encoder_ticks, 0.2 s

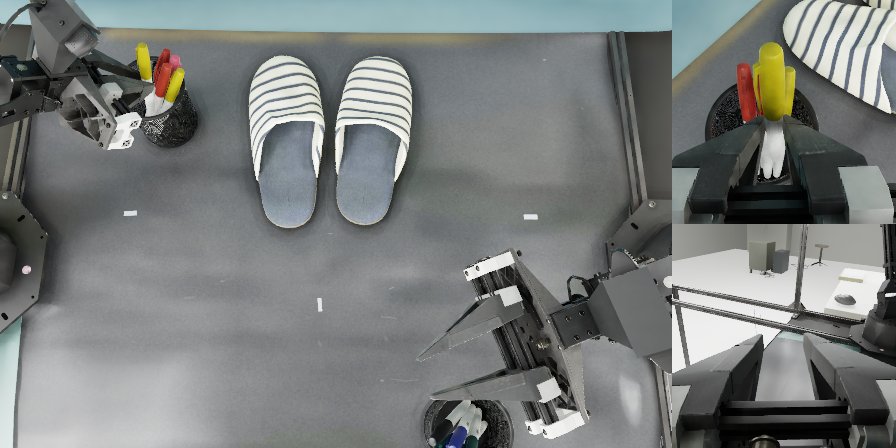R joints 20 -22 60 -2 -43 -3, -137 -102 276, -37 93 8, 93 36 8, 27. L joints 42 -26 63 -2 5 2, 210 229 129, 49 -56 -67, -75 -66 1, 10. Camera -159 -21 784, 28 1 -96, 2 -100 -1
2279,1802,2729,2021,1556,2012,27,2522,1752,2761,2024,2106,2069,10

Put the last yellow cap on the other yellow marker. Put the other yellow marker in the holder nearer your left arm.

2278,1804,2737,2022,1551,2015,27,2521,1775,2777,2020,2074,2075,0
